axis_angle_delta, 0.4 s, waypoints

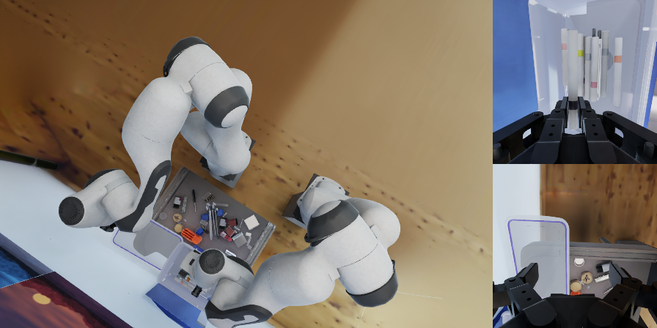R 347 -400 225, 0 0 -100, -100 1 0, 85. L 448 -46 135, 43 1 -90, -90 4 -43, 11. Camera 139 -35 1259, -14 -8 -99, -49 87 0

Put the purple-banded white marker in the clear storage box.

right position: 0.0 0.0 0.0; gripper: 8.5
left position: 3.9 -0.7 -5.1; rotation: -0.20 0.64 0.74 2.7; gripper: 0.0
